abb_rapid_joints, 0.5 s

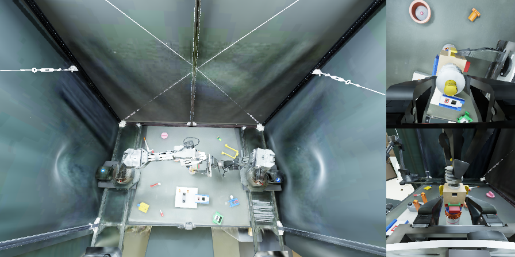R joints -15 11 56 -18 -70 6, 44 -33 164, -7 100 0, 100 7 0, 52. L joints 6 25 -33 1 95 -103, 41 -13 229, 2 -2 -100, 29 -96 3, 40. Camera -196 16 1252, 43 -2 -90, 1 -100 3
T_ROB_R: MoveAbsJ [-14.7,11.4,55.7,-17.8,-69.7,6.1], vmax, fine, tool0;
T_ROB_R: g_MoveTo 51.8;
T_ROB_L: MoveAbsJ [5.7,25.4,-33.1,1.2,95.2,-102.6], vmax, fine, tool0;
T_ROB_L: g_MoveTo 40.4;

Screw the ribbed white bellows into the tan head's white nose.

T_ROB_R: g_MoveTo 39.8;
T_ROB_L: MoveAbsJ [5.8,25.6,-33.2,1.2,95.5,-96.5], vmax, fine, tool0;
T_ROB_L: g_MoveTo 29.1;
